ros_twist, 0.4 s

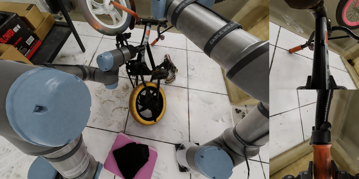R 731 -415 350, 29 -69 -66, 82 -18 54, 33. L 611 -84 245, 69 -62 -37, -33 -72 61, 32. Camera 76 -9 741, 44 -3 -90, -3 -100 2

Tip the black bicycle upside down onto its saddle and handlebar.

right_twist: {linear: {x: -0.007, y: -0.076, z: -0.057}, angular: {x: 0.24, y: -0.02, z: -0.01}}
right_gripper: {position: 0.000}
left_twist: {linear: {x: -0.004, y: -0.061, z: 0.023}, angular: {x: 0.22, y: 0.01, z: 0.01}}
left_gripper: {position: 0.000}
